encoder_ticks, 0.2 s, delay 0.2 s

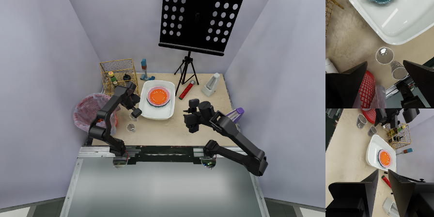R joints 46 46 56 -48 0 -61, 179 -120 263, 55 57 -61, 72 6 69, 21. L joints -15 89 73 -73 0 29, 259 233 130, 0 0 -100, -70 -72 0, 85. Camera -166 13 950, 48 0 -88, 0 -100 0
2573,2569,2685,1503,2047,1349,21,1873,3064,2876,1216,2049,2373,85

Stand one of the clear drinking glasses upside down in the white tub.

2573,2569,2685,1503,2047,1349,21,1857,3078,2857,1228,2037,2385,84
